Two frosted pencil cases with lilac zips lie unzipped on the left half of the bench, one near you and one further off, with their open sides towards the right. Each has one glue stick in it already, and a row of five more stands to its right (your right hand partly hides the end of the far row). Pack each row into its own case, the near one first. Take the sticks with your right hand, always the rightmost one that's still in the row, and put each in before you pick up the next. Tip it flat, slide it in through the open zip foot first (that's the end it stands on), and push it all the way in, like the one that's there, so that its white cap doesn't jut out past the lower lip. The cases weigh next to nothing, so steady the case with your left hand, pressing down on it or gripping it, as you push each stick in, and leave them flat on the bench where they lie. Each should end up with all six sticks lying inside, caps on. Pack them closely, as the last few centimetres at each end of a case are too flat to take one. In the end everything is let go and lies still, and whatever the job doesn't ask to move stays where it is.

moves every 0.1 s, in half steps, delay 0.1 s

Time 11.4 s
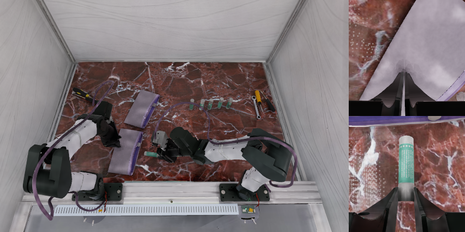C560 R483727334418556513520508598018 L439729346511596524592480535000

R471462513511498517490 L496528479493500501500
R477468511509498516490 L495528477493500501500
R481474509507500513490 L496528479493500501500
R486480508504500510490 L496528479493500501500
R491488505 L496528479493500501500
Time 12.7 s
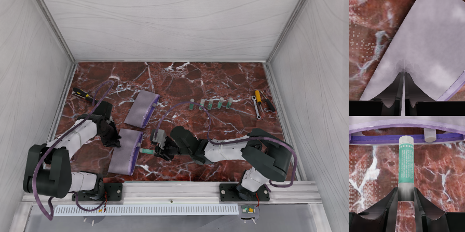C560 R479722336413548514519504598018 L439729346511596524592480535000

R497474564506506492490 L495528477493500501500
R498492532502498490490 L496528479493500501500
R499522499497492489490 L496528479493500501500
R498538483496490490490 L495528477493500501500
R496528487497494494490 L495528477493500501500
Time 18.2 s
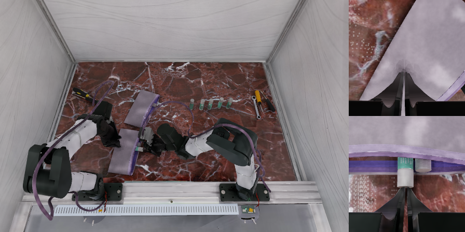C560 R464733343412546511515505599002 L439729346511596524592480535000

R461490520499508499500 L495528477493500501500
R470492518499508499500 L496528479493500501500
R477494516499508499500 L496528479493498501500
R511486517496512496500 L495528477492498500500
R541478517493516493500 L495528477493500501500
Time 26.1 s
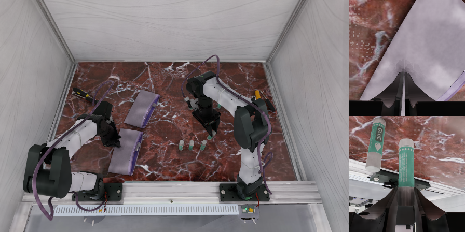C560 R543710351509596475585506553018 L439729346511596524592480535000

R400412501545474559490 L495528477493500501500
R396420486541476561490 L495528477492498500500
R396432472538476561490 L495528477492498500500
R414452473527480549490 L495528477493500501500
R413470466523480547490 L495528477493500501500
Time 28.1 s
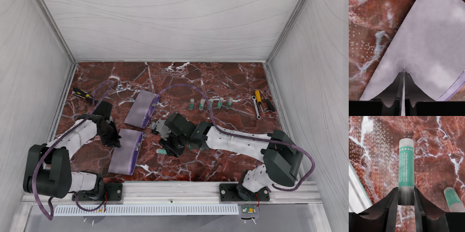C560 R494718334440579509538518591018 L439729346511596524592480535000

R382484518534470556490 L495528477493500501500
R379478515539468565490 L495528477493500501500
R384476511542468568490 L495528477493500501500
R411474505535474560490 L495528477493500501500
R431466502530480552490 L495528477492500500500
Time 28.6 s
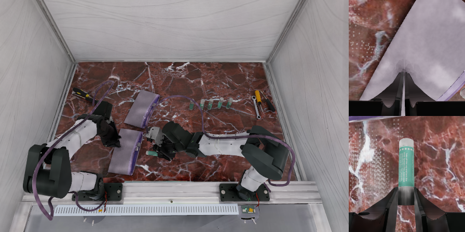C560 R483728335426567510525512596018 L439729346511596525592480535000

R446460501524484543490 L495528477492498500500
R455460499520486536490 L495528477493498501500
R460464496516488532490 L495528477493498501500
R463466493513488529490 L495528477493500501500
R466470493513488526490 L495528477493500501500
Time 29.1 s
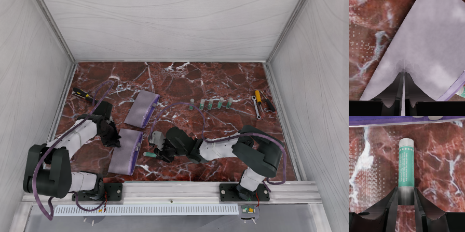C560 R481731335419558512520508598018 L439729346511596525592480535000

R468474492511488523490 L495528477493500501500
R472478491511490520490 L495528477493500501500
R476480489509490519490 L495528477493500501500
R478480488508490517490 L495528477493500501500
R478478491507490516490 L495528477493498501500
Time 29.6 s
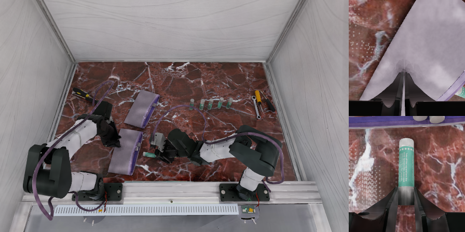C560 R480732335417554513519507598018 L439729346511596525592480535000

R478478491508490514490 L495528477492498500500
R478478491507490513490 L495528477492500500500
R478478491507490513490 L495528477493500501500
R478476491507490513490 L495528477493500501500
R479478492505492511490 L495528477493498501500
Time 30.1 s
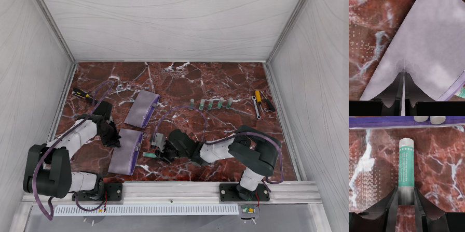C560 R480732335416553512518506598018 L439729346511596525592480535000

R482478495505494511490 L495528477493498501500
R484478501504496510490 L495528477492500500500
R489482505504498507490 L495528477493500501500
R493488504 L495528477493500501500
R496492504 L495528477492498500500
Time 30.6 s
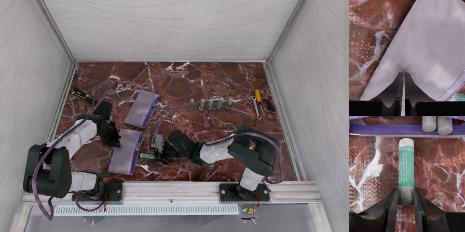C560 R478730333413549510514505599018 L439729346511596525592480535000

R498494504 L495528477493498501500
R498494504 L495528477493500501500
R498494504 L495528477493500501500
R498496504 L495528477493500501500
R498496504 L495528477493500501500
R498496504 L495528477493500501500
R498496504 L495528477492498500500
R498496504 L495528477492498500500
R497496503 L495528477493498501500
R499496501 L495528477493500501500
R499496501 L495528477493500501500
R499470534506514500490 L495528477493500501500
R500446564508524500490 L495528477493500501500
R494436555508520503490 L495528477493500501500
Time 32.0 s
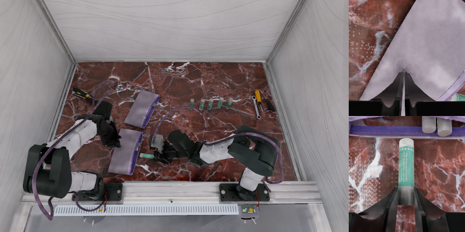C560 R477729334414549510514505599018 L439729346511596525592480535000

R493438537508514506490 L495528477493500501500
R497478503503502503490 L495528477493498501500
R499516484496498498490 L495528477492498500500
R500524486 L495528477492500500500
R502534482494496497490 L495528477493500501500
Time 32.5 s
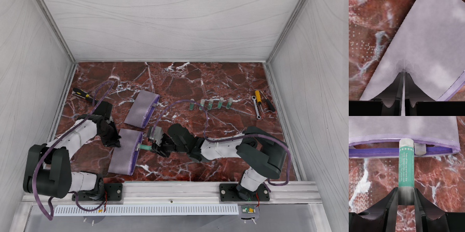C560 R475721339412545517519501598018 L439729346511596525592480535000

R503538477495496494490 L495528477493500501500
R505540476495494494490 L495528477492498500500
R506542472493494496490 L495528477492498500500
R508538476493494496490 L495528477493500501500
R512540475492496494490 L495528477493500501500
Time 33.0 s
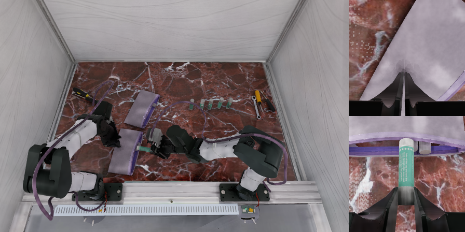C560 R475723338412546515518501598018 L439729346511596525592480535000

R512540475493494493490 L495528477493500501500
R514542471493494493490 L495528477492500500500
R514542471493494493490 L495528477492498500500
R513540474493496493490 L495528477492498500500
R512534478493496496490 L495528477493498501500
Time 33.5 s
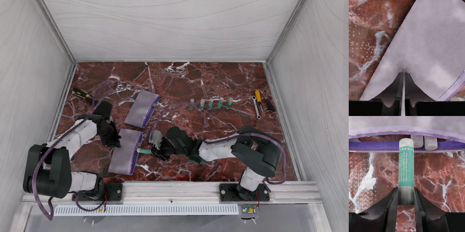C560 R475725336413547514516502599018 L439729346511596525592480535000

R510530482493498496490 L495528477493500501500
R512530483493498496490 L495528477493500501500
R512530483495498494490 L495528477493500501500
R512530483495498494490 L495528477493500501500
R510526485495498494490 L495528477492500500500
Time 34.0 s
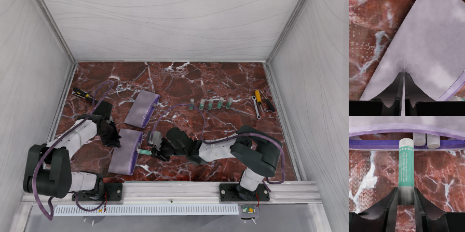C560 R475726336413548513516502599018 L439729346511596525592480535000

R506516489 L495528477492500500500
R502504496 L495528477492498500500
L495528477493498501500
L495528477492498500500
L495528477493500501500
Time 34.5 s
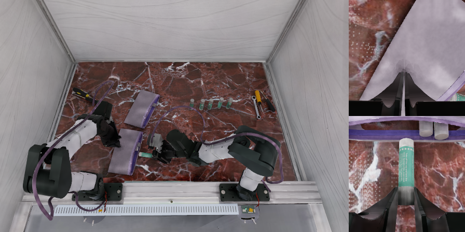C560 R476729334414550511515504599018 L439729346511596525592480535000

L495528477493500501500
R483486514504504504490 L495528477493500501500
R467474529508510506490 L495528477492500500500
R454484530507508507490 L495528477492500500500
R441488531508506509490 L495528477493498501500
R437490535508506509490 L495528477493498501500
R437488535507506507490 L495528477492498500500
R435478539507506510490 L495528477493500501500
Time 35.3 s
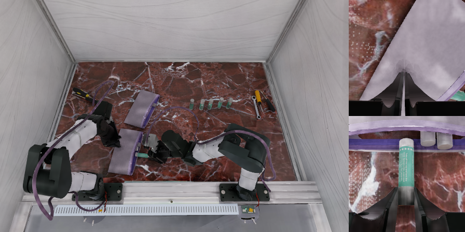C560 R471732335414549511515505599018 L439729346511596525592480535000

R439478541507506507490 L495528477493500501500
R445478535507506507490 L495528477493500501500
R450478531507506507490 L495528477493500501500
R460478524505504506490 L495528477492500500500
R466478519505504506490 L495528477492500500500
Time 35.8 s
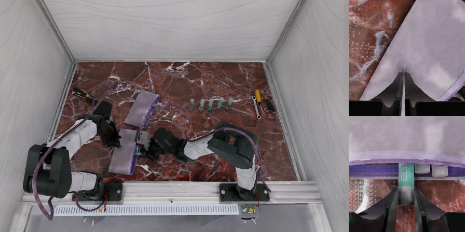C560 R462732338413547511515504599018 L439729346511596525592480535000

R481464518508500509518 L495528477492498500500
R494454517511496509518 L495528477492498500500
R508456517511498509515 L495528477493498501500
R519456515511500509500 L495528477493500501500
R532460511510500507500 L495528477492500500500
